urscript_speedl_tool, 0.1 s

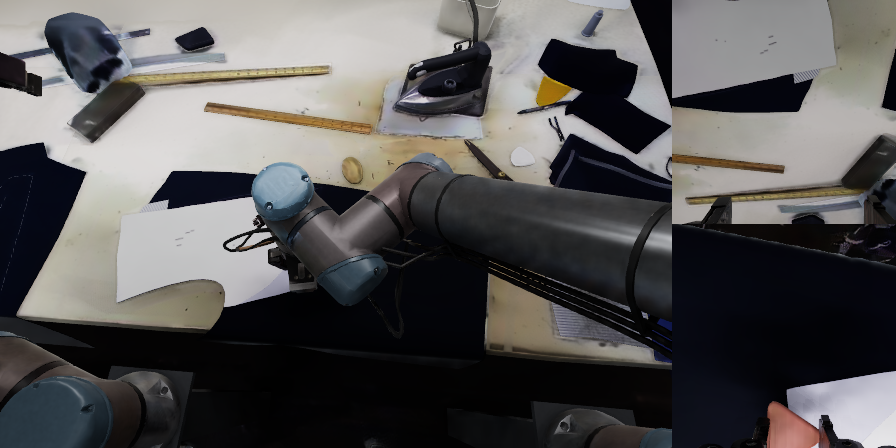R -89 702 230, 0 100 1, -100 0 -9, 35. L -422 317 340, 4 88 47, -100 0 9, 88. Camera 745, -5 91 42, 100 6 0

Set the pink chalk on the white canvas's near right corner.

speedl(in_tool([-0.002, -0.004, -0.001, 0.00, 0.00, 0.00]), a=5) # right
rq_move(255) # right
speedl(in_tool([0.000, 0.000, 0.000, 0.00, 0.00, 0.00]), a=5) # left
rq_move(0) # left
